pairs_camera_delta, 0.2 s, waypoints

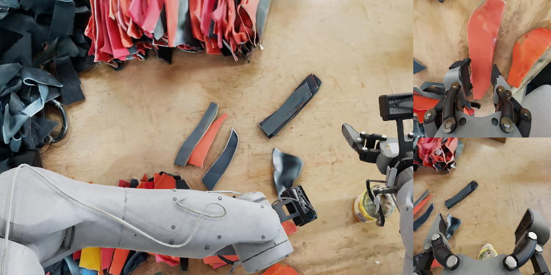R 297 -28 860, -10 -63 77, 99 -11 5, 121. L 87 199 962, 7 25 97, 44 86 -25, 32. Camera 1025, 0 -27 -96

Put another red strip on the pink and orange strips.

L: position x=+0 y=+4 z=+10 rotation rx=+0.0 ry=-0.3 rz=+0.1 grip=-2
